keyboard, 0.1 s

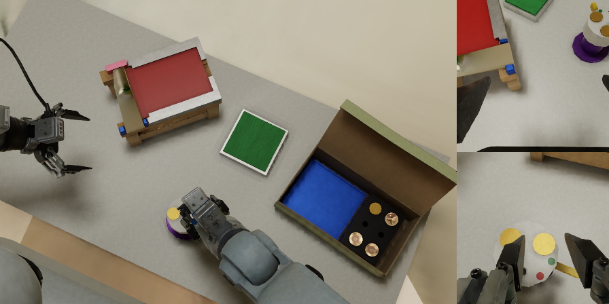R -80 1227 194, -39 81 45, 76 0 65, 41. L -279 1146 303, 71 70 7, 10 0 -99, 101. Camera 1380, 0 97 24, 100 0 0

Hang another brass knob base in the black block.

R> f6
